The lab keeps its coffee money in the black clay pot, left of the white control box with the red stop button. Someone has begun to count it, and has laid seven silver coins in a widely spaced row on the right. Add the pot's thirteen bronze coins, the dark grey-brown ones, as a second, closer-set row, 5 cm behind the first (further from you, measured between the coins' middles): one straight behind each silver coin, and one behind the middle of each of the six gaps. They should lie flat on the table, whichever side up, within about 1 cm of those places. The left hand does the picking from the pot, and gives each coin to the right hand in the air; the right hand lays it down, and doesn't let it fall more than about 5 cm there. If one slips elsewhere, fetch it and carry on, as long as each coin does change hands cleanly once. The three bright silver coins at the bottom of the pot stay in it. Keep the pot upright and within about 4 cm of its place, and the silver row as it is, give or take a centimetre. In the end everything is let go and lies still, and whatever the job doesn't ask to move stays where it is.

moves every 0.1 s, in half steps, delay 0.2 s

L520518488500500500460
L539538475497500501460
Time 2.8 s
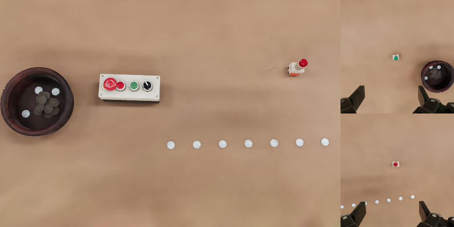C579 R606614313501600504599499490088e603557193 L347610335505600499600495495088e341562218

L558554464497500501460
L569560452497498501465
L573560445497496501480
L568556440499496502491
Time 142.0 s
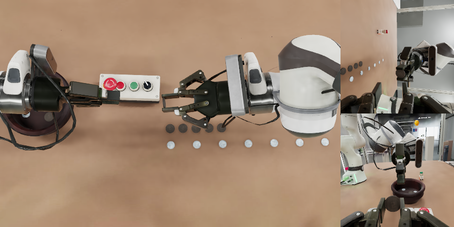C579 R503661287403523496496502600028e593562208 L474659290598521499521402500038e359564218

R572518487505498462490 L405512484491502536500
R579524486506498461490 L400520486489504539500
R566522488505498467490 L414520484490502533500
R571524488505498464490 L409520486491502536500
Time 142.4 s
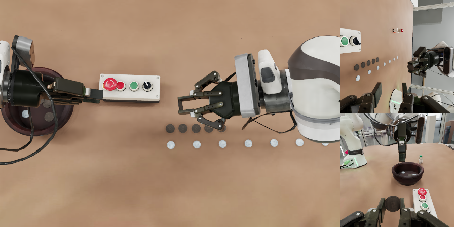C579 R514665286409542496497503600028e597559201 L463661290592540496540408501038e355561212

R577532485505498458490 L402526486491502540500
R563526487505498467490 L415524482490502533500
R565530486506498465490 L411524485491502536500
R571538484505498458490 L404532486490502542500
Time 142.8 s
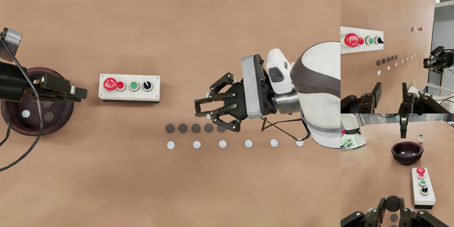C579 R523670285418557496497503600028e598558197 L453663292584554494554416502038e353559209

R558532487505498464490 L419528484491502536500
R556536486505498462490 L415530486491500536500
R562544484505496458490 L411534489491502540500
R550536485505496467490 L425530489492502534500
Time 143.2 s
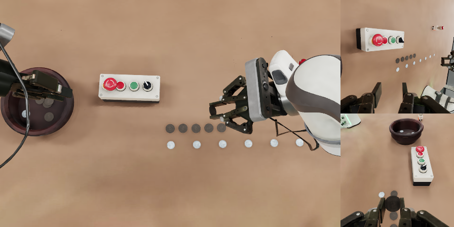C579 R533676285431572497499503600028e599557193 L442667293572569491570428503038e351559208

R552544486505496464490 L423534493490502538500
R556552486505496458490 L420538494490502542500
R547542488504496466490 L435532492490500533500
R544550488505494462490 L434538494489502535500
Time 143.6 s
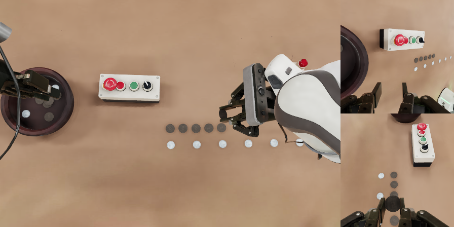C579 R541682284444583498500503600028e599557192 L433671294559580489581441502038e350559208

R548560488504494457490 L428550493487502540500
R539550493504494466490 L439546492485502535500
R535564493503494463490 L440554495486502538500
R538578496503494459490 L437562495485504544500
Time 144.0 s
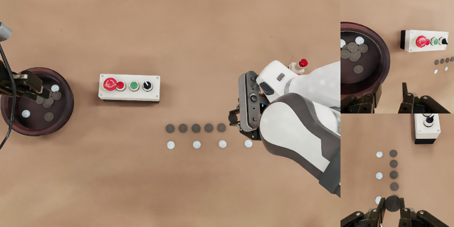C579 R548689282462592499501501600028e598557192 L425676295543589488590457502038e350559208

R529570501501494467490 L447552494487502536500
R520582501500494464490 L452556494486502538500
R519586503499494462490 L453560492487502540500
R515576505499494466490 L457554487486502538500
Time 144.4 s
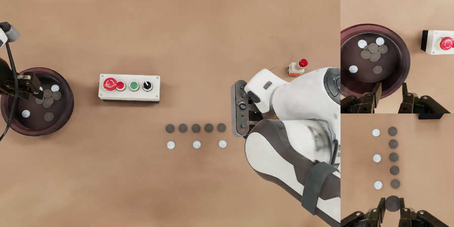C579 R554698280482598500501500600028e596558195 L418683297525596485597475501038e353561214

R504568506500494478490 L464556487487500531500
R497556510499494488490 L467556486488500528500
R496546513500494491490 L464554487490500524500
R496540513499492493490 L467550486489500521500
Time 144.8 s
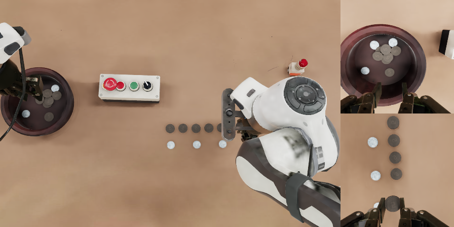C579 R558706279496600500502500600028e594559201 L415689297512598483599488500038e356563218

R494534513499492493490 L469542487490500520500
R494528513500492496490 L471530486492498516500
R492528512499494497490 L476518486491498513500
R492530512499494497490 L477510484492498512500
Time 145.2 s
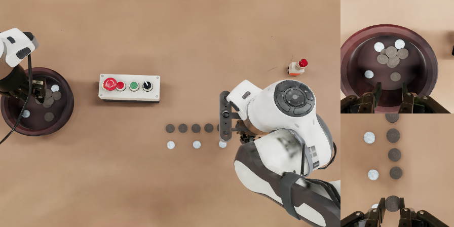C579 R558710279499600500502500600028e593561206 L413696297505598481600495500038e358566222

R494532513499492497490 L477506484493498510500
R494532513499492497490 L477504484493498510500
R494532513498492499490 L476506481493498510500
R494530513498492499490 L480504486494500508500
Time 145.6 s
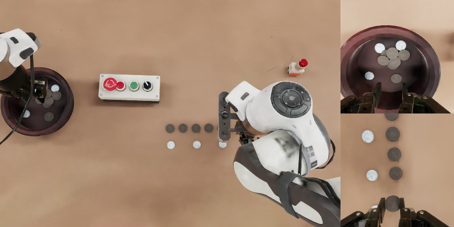C579 R558713279499600500502500600028e592561207 L412697297503598480600497500038e359566223

R494526513498492499490 L489504490
R494522513500492500490 L496502496
R496518513501492498490
R496516513501492498490
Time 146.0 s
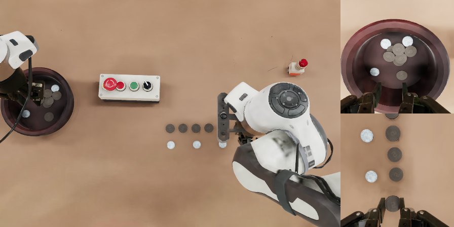C579 R558714279499600500502500600028e592562209 L410697295500597478600500500038e359566223

R496514512499492497490
R496514512499494497490
R495514511
R496512507
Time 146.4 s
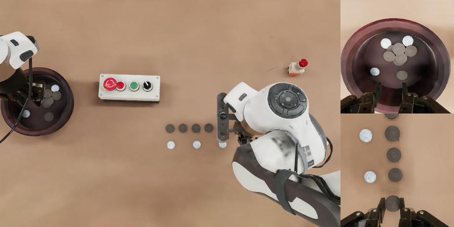C579 R558715280499600501501499600028e591562210 L410698295500597478600500500038e359566224

R496508504
hold
hold
R499494497
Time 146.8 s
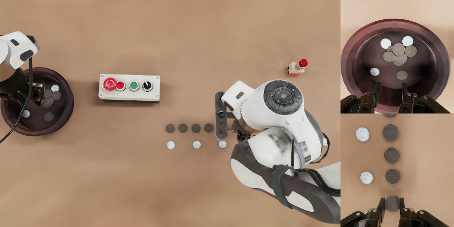C579 R558717281500600500500500600028e591563213 L410698296500597478600500500038e359566224

R499494497
R502494496
R502494496
R502494496
